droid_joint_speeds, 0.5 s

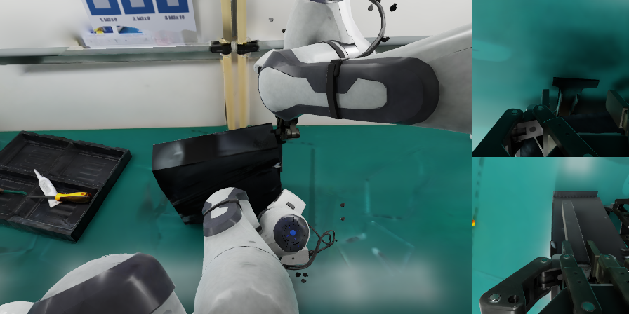R joints 41 -5 -18 -123 0 128 -75, 516 -108 294, 14 8 -99, -98 -11 -15, 19. L joints 78 -44 -131 -132 -1 175 -73, 434 -70 19, 54 8 -84, -14 99 0, 62. Camera 9 -13 795, 66 3 -75, 0 -100 -3

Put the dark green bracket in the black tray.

[0.00, 0.00, 0.00, -0.01, 0.00, 0.00, 0.00, 1.00, 0.04, -0.01, -0.02, 0.02, 0.00, 0.01, 0.01, 0.30]
